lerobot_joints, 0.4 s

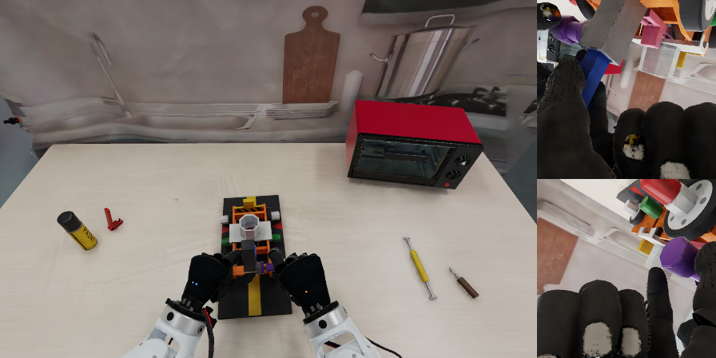R joints -93 -56 38 -97 -87 35 -25, 392 -28 102, 48 54 -70, -80 -7 -60, 32, tips -10 -132 195, -2 -178 190, -4 -127 90, 6 -125 86, 10 -127 69. L joints 98 -58 -48 -97 55 6 42, 369 27 137, 27 -85 -46, 92 8 38, 10, tips -14 149 186, -14 161 176, -11 134 94, -1 132 79, 10 126 67. Camera 93 -15 699, 68 1 -73, 0 -100 -2
{"right_j1.pos": -92.5, "right_j2.pos": -56.5, "right_j3.pos": 37.8, "right_j4.pos": -96.6, "right_j5.pos": -87.3, "right_j6.pos": 35.2, "right_j7.pos": -25.4, "right_grip.pos": 36, "right_thumb_x.pos": -9.9, "right_thumb_y.pos": -131.8, "right_thumb_z.pos": 194.5, "right_index_x.pos": -1.9, "right_index_y.pos": -178.3, "right_index_z.pos": 190.3, "right_middle_x.pos": -3.7, "right_middle_y.pos": -127.0, "right_middle_z.pos": 90.3, "right_ring_x.pos": 6.4, "right_ring_y.pos": -125.2, "right_ring_z.pos": 85.7, "right_little_x.pos": 10.2, "right_little_y.pos": -126.8, "right_little_z.pos": 69.3, "left_j1.pos": 98.3, "left_j2.pos": -57.6, "left_j3.pos": -48.1, "left_j4.pos": -97.0, "left_j5.pos": 54.7, "left_j6.pos": 6.4, "left_j7.pos": 41.8, "left_grip.pos": 11, "left_thumb_x.pos": -14.5, "left_thumb_y.pos": 149.1, "left_thumb_z.pos": 185.8, "left_index_x.pos": -14.3, "left_index_y.pos": 160.6, "left_index_z.pos": 176.0, "left_middle_x.pos": -11.0, "left_middle_y.pos": 133.8, "left_middle_z.pos": 94.4, "left_ring_x.pos": -1.4, "left_ring_y.pos": 131.8, "left_ring_z.pos": 79.4, "left_little_x.pos": 9.8, "left_little_y.pos": 125.8, "left_little_z.pos": 67.1}

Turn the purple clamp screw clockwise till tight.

{"right_j1.pos": -93.0, "right_j2.pos": -60.6, "right_j3.pos": 38.6, "right_j4.pos": -87.1, "right_j5.pos": -86.6, "right_j6.pos": 37.7, "right_j7.pos": -40.6, "right_grip.pos": 39, "right_thumb_x.pos": -9.7, "right_thumb_y.pos": -131.9, "right_thumb_z.pos": 194.5, "right_index_x.pos": -1.8, "right_index_y.pos": -178.0, "right_index_z.pos": 190.1, "right_middle_x.pos": -3.8, "right_middle_y.pos": -127.0, "right_middle_z.pos": 90.2, "right_ring_x.pos": 6.4, "right_ring_y.pos": -125.2, "right_ring_z.pos": 85.7, "right_little_x.pos": 10.3, "right_little_y.pos": -126.7, "right_little_z.pos": 69.4, "left_j1.pos": 98.3, "left_j2.pos": -57.6, "left_j3.pos": -48.2, "left_j4.pos": -97.0, "left_j5.pos": 54.7, "left_j6.pos": 6.4, "left_j7.pos": 41.8, "left_grip.pos": 0, "left_thumb_x.pos": -14.9, "left_thumb_y.pos": 149.6, "left_thumb_z.pos": 185.7, "left_index_x.pos": -14.5, "left_index_y.pos": 160.9, "left_index_z.pos": 176.1, "left_middle_x.pos": -10.9, "left_middle_y.pos": 133.8, "left_middle_z.pos": 94.4, "left_ring_x.pos": -1.5, "left_ring_y.pos": 131.8, "left_ring_z.pos": 79.4, "left_little_x.pos": 9.8, "left_little_y.pos": 125.8, "left_little_z.pos": 67.1}
